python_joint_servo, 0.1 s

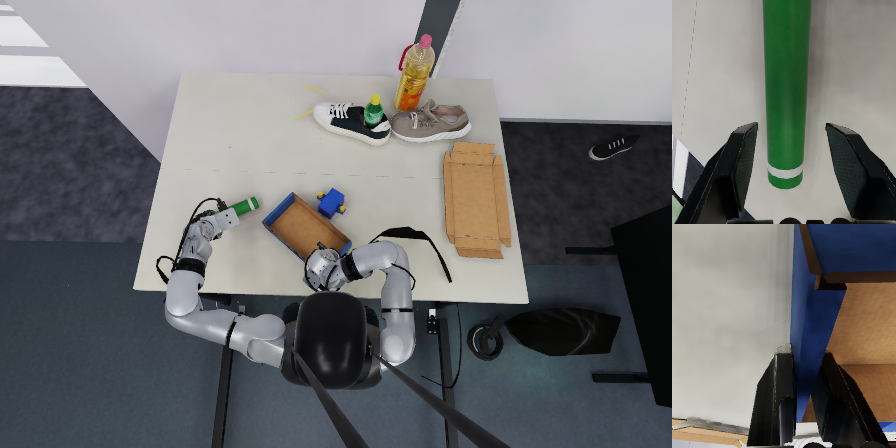R joints -99 -16 99 -18 -3 63 74, 238 0 34, 27 -22 -94, 61 79 -1, 9. L joints -55 91 -65 13 -24 17 -39, 321 357 67, 51 6 -86, -77 -41 -49, 47. Camera 14 4 1000, 33 0 -95, 6 -100 2
right.servo_j([-1.724, -0.278, 1.723, -0.319, -0.058, 1.099, 1.289])
right.gripper.move(0.009)
left.servo_j([-0.956, 1.590, -1.141, 0.228, -0.427, 0.291, -0.681])
left.gripper.move(0.047)

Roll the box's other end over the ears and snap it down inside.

right.servo_j([-1.728, -0.277, 1.725, -0.319, -0.050, 1.099, 1.283])
right.gripper.move(0.000)
left.servo_j([-0.940, 1.575, -1.147, 0.253, -0.432, 0.286, -0.662])
left.gripper.move(0.048)
